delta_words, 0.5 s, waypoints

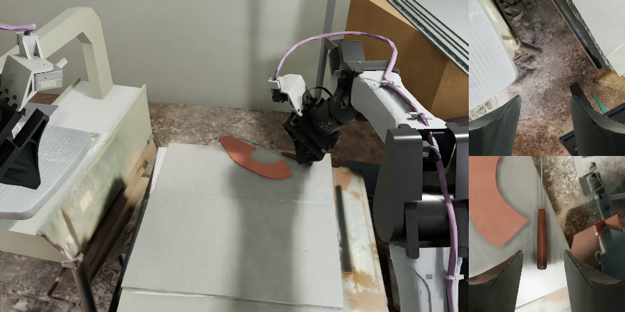R 141 596 624, -49 80 35, 48 -8 87, 44. L -294 428 411, 36 85 39, 75 -1 -66, 53. Camera 666, 0 70 71, 100 0 0

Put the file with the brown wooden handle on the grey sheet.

R left 17 down 4 near 4 tipnear 2 ccw 2 tipleft 8 close 1 L right 0 open 1
